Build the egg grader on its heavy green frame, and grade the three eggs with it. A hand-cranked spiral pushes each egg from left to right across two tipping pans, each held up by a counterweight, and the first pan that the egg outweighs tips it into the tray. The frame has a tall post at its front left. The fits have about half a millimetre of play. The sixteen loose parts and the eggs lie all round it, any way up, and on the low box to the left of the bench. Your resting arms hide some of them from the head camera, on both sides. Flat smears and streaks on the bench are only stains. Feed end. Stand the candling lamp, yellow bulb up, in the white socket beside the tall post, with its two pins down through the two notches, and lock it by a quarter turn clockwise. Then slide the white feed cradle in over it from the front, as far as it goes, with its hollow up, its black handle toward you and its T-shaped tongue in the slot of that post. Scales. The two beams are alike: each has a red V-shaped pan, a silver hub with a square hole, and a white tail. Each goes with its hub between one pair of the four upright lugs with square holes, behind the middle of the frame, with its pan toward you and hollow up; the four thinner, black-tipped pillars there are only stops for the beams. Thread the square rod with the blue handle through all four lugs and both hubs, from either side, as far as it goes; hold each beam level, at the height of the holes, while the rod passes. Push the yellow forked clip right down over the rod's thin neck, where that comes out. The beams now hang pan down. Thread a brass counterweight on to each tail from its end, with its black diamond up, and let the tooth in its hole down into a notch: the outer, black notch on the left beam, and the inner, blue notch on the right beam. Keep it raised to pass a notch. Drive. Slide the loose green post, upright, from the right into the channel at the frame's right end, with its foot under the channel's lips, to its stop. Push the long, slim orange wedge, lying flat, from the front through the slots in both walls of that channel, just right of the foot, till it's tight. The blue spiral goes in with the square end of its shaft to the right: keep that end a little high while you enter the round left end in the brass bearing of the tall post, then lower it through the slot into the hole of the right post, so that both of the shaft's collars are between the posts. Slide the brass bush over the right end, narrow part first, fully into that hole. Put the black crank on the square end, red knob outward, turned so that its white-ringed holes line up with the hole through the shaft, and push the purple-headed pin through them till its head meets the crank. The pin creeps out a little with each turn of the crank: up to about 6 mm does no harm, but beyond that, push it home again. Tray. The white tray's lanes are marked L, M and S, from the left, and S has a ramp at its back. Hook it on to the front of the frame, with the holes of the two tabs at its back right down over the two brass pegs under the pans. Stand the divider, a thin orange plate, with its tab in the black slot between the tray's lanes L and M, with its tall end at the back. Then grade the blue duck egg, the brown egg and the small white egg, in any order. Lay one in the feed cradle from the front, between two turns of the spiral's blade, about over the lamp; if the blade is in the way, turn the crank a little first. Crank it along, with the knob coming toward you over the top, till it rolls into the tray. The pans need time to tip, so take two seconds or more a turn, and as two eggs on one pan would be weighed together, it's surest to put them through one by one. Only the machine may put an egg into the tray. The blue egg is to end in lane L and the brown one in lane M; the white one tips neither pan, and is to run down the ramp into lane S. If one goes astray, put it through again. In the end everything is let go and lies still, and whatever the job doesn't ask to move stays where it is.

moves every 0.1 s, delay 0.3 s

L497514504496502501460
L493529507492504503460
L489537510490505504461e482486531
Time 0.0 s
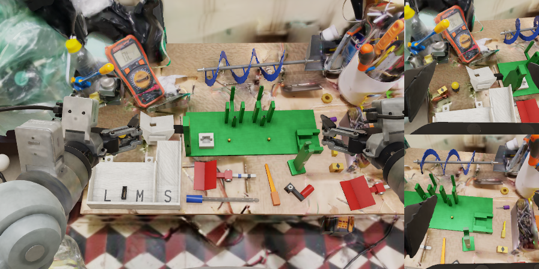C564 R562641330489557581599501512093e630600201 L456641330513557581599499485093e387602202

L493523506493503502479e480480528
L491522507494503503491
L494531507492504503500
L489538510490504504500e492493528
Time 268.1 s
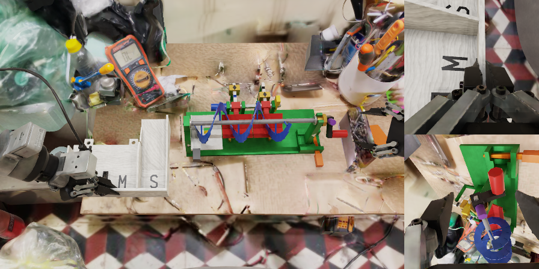C564 R583675338457574551473543414062e602627211 L453678303564576494499493400006e372558251

R514505498496510503500 L522496474
R516502499496511504500 L525506474500500499495
R517501498496512504500 L528509467
R510501498497508503500 L519506476
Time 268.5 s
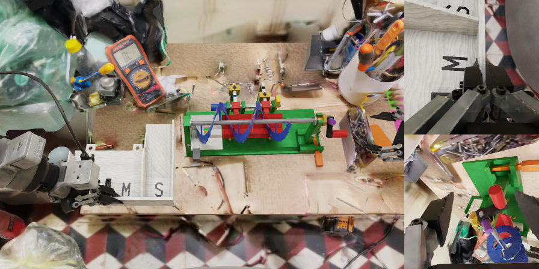C564 R590677338462575554457537418062e598629209 L459674295564577496499495400006e370556245

R510501499497507502500e491504501 L523506483500500499495
R514500499497510503500e490505502 L529511487
R517498500497512504500 L537512480
R510499500498507502500 L525507486
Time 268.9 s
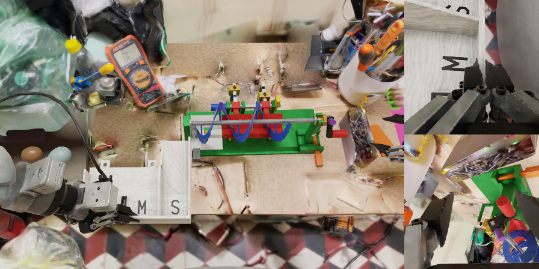C564 R595678337466577555445531422062e597630209 L467677288564576497500496400006e371557246

R508502500498507502500 L524507490500500500495e505513511
R510505500497510503500 L530512493e508518516
R513507500496512504500 L539511491
R509505500497508503500 L526506494
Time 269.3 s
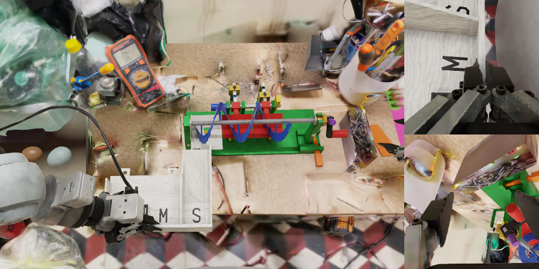C564 R601678337471578556434526429062e594631210 L477681284564577497501496400006e373562253

R508507500498507502500 L524507495
R509511500497510503500 L530511495501500500495
R509514500496512504500 L537512494
R506509501497508503500 L524508495
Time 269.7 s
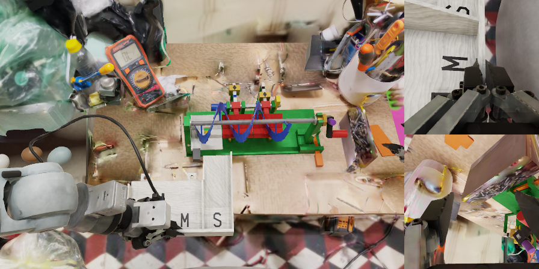C564 R605680336476579556425521438062e592632210 L489685282564577497500496400006e377568260

R506509501498507502500 L524508496
R508513500497510503500 L529512497501499500495
R508516499496512504500 L536512494e520528514
R505510500497508503500 L522509495e512519506
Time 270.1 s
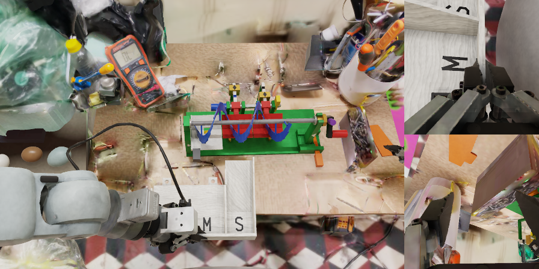C564 R609685336480581555416515448062e589633212 L500689281564577498500497400006e383575267

R505510501498508502500 L522509498
R508514501497510503500 L528512500
R505515500496510504500 L531510498
R507515500496511503500 L529511503501499500495
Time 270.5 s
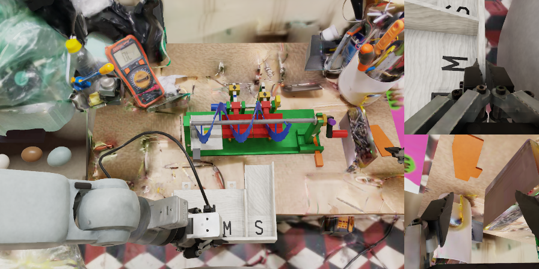C564 R612690336485583554409510459062e586635214 L511693280564577499501498400006e390583272

R508516500497511504500 L530513507
R504512500498507503500 L522508505
R505510500498507503500 L518508510
R505512501497509503500 L519510515e517515505
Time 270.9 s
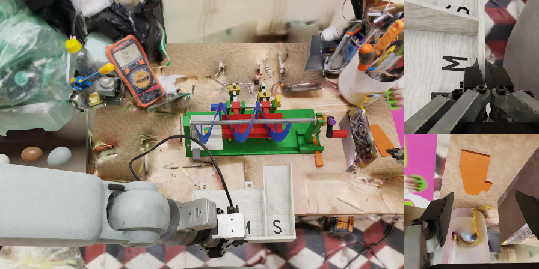C564 R616696335489585552404504473062e582636216 L524697280565576500501499400006e398590277

R503509500498507502500e487503511 L515506510e512512502
R499503501e489502507 L510505511
R498500502 L511506512501499500495
R499499502 L511504511
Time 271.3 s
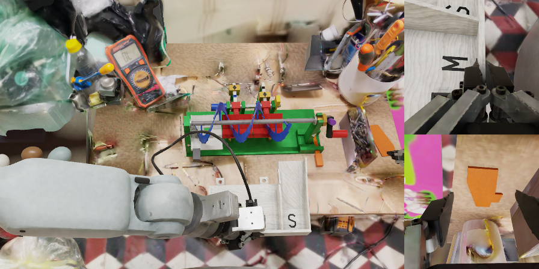C564 R618700335493587549401501483062e580637219 L531699285565576500501499400006e405595280

R498500502 L508504508
R498500501 L507504508
R498500501 L508503508
R498500501 L506502506
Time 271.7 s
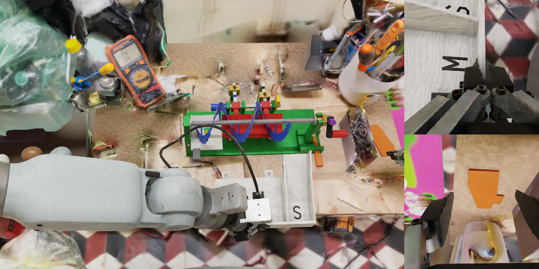C564 R618700335492586550401500484062e578637220 L534701289565576501502500400006e408597282

R498500501 L505501505
R498500501 L506501505
Re495501505 L506501506
Re494501505 L506501506
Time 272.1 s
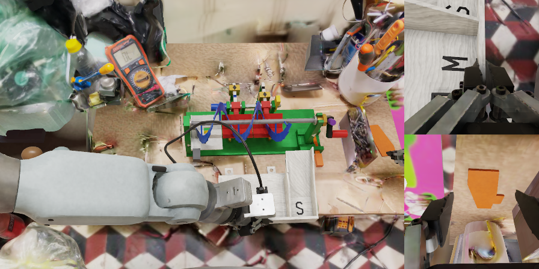C564 R618700335492586550401500484062e577637220 L536703292565576501502500400006e411598283

L504501504
L503500502
L502500500
L502499499
